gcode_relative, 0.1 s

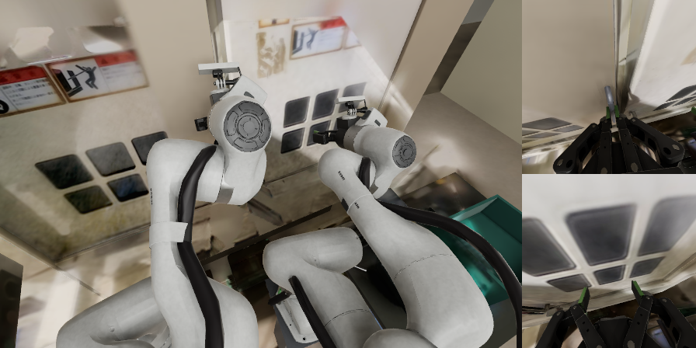R 352 -440 447, 84 0 -54, 0 -100 -1, 88. L 331 -89 605, 81 0 -58, 0 -100 -1, 11. Camera -223 -19 1049, 60 -20 -77, -31 -95 0

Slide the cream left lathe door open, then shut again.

T1 G91 G1 X0.0 Y0.0 Z0.0 A0.0 B0.0 C0.0 S83.2
T2 G91 G1 X0.0 Y0.0 Z0.0 A0.0 B0.0 C0.0 S0.0
